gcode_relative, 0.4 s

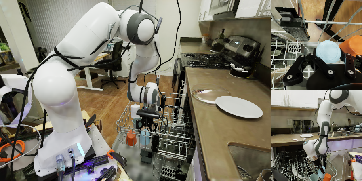R 392 -22 -247, -37 -27 -89, -63 78 3, 66. Camera -24 -490 410, 52 72 -46, 81 -59 0

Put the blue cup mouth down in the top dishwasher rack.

G91 G1 X-0.3 Y0.2 Z0.5 A-0.1 B-0.1 C0.0 S25.8
